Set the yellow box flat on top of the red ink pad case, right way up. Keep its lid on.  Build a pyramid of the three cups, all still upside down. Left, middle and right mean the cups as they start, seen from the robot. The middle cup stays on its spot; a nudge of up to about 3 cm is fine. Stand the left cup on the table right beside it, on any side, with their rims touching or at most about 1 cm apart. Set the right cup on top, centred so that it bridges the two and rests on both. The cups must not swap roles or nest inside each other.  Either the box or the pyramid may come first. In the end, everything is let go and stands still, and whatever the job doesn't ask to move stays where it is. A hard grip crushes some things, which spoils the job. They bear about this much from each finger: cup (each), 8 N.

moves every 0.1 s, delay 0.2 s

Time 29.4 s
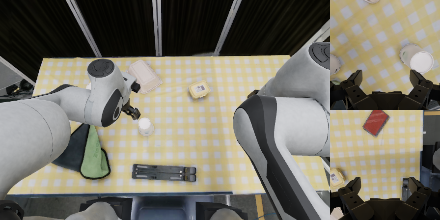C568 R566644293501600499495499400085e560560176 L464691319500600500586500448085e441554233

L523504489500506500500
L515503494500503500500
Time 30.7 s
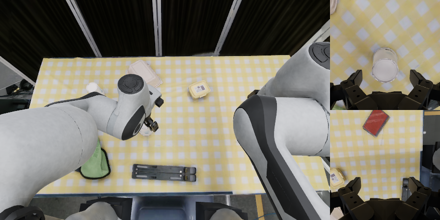C568 R566644293501600499495499400085e560560176 L479699312500600500576500436085e445555237

L500512502500500500472
L499509501500500500472
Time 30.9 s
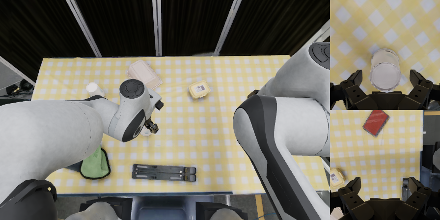C568 R566644293501600499495499400085e560560176 L479704312500600500576500436085e446557242

L499504501500500500477
L499502501501501501486
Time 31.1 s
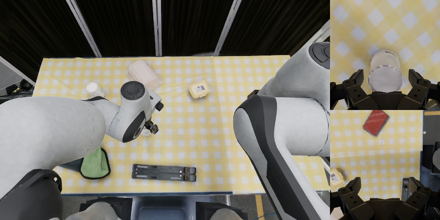C568 R566644293501600499495499400085e560560176 L479707312500600500577499436076e447558245

L499500501501501501495
hold
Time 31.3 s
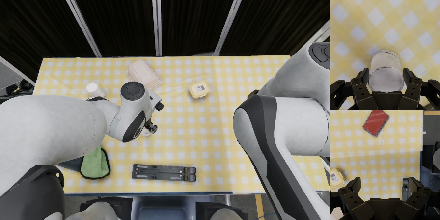C568 R566644293501600499495499400085e560560176 L479707312500600500576499435060e447558246

hold
hold
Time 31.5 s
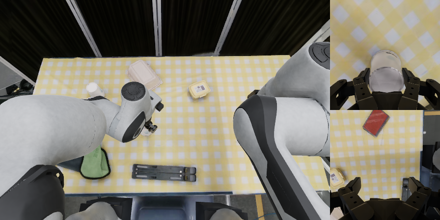C568 R566644293501600499495499400085e560560176 L479707313500600500576500435057e447558246

L500503499
L500506499
L500507499
L500508499
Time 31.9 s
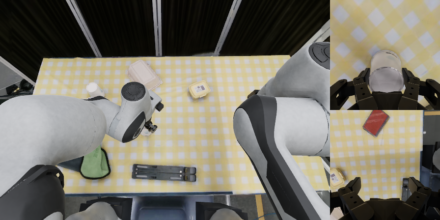C568 R566644293501600499495499400085e560560176 L479708313500600501576501435057e447558246

L500507499
L500506499
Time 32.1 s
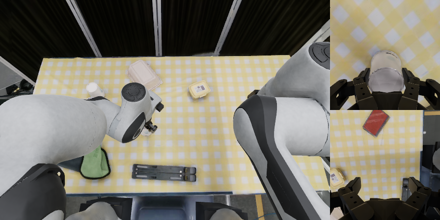C568 R566644293501600499495499400085e560560176 L479708313500600501576501435057e447558246

L500499499
L500492499
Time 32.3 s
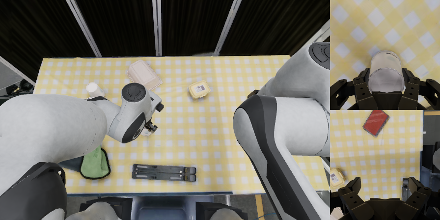C568 R566644293501600499495499400085e560560176 L479708313500600501576501435057e447558246

L500479499
L500468499
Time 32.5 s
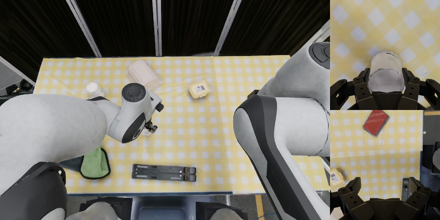C568 R566644293501600499495499400085e560560176 L479708313500600501576501435057e447558246

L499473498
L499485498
